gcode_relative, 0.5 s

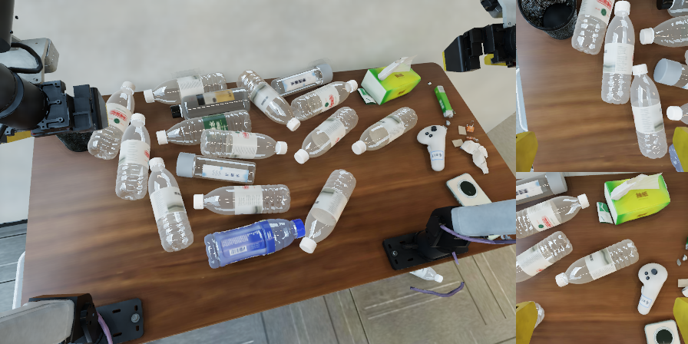R 274 -406 302, 47 1 -88, 0 -100 -1, 94. L 264 309 265, 34 -10 -93, -4 -100 9, 90. Camera -59 136 671, 42 -21 -88, -24 -96 12

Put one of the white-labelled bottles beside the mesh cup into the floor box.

T2 G91 G1 X-30.9 Y-53.5 Z-34.2 A0.1 B6.0 C1.5 S89.8
